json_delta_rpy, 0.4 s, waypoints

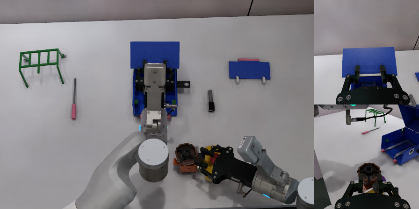R 428 -158 117, 54 79 -29, 81 -58 -7, 26. L 630 -63 207, 98 -9 -17, -10 -100 -1, 40. Camera 114 -25 1039, 45 -4 -89, -9 -100 0

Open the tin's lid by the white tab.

{"right": {"position": {"x": -0.2, "y": 0.1, "z": -0.4}, "grip": 0.36}, "left": {"position": {"x": 48.6, "y": -3.7, "z": 22.5}, "rotation": {"roll": -0.1, "pitch": -0.5, "yaw": 0.3}, "grip": 0.42}}
